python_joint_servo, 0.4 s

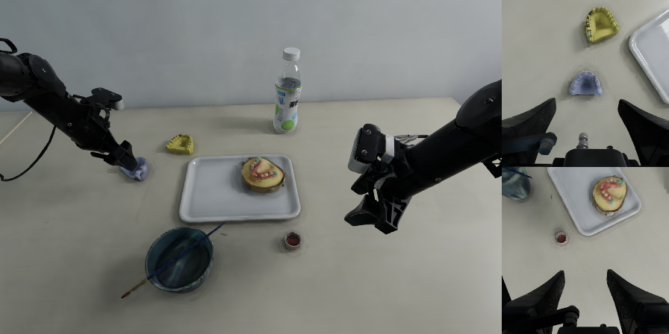R joints 3 86 -40 36 43 -86, 261 -201 100, 19 40 -89, 90 -43 0, 67. L joints 4 115 -77 -16 46 48, 426 280 81, 25 -17 -95, -58 -81 0, 100. Camera -7 -18 464, 71 0 -71, -2 -100 -2
right.servo_j([0.052, 1.501, -0.691, 0.620, 0.743, -1.508])
right.gripper.move(0.067)
left.servo_j([0.066, 2.013, -1.338, -0.276, 0.803, 0.838])
left.gripper.move(0.100)

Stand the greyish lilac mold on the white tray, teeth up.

right.servo_j([0.051, 1.503, -0.691, 0.621, 0.744, -1.511])
right.gripper.move(0.066)
left.servo_j([0.043, 2.099, -1.339, -0.307, 0.695, 0.855])
left.gripper.move(0.092)
